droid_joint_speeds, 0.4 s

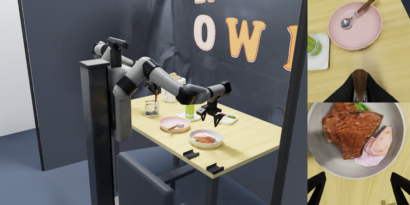R joints -39 54 -27 -87 -46 -87 -65, 470 -279 121, -1 8 -100, -11 99 8, 89. L joints -57 78 -67 -105 29 -16 -59, 425 184 176, -2 -69 -72, -98 16 -12, 15. Torso joints 560. Base. Camera -732 -1449 843, 54 77 -34, 82 -57 0

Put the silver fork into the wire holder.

[0.00, 0.00, 0.00, 0.00, 0.00, 0.00, 0.00, 0.01, 0.00, 0.00, 0.00, 0.00, -0.01, 0.00, 0.00, 0.62, 0.000, 0.000, 0.000, 0.000]
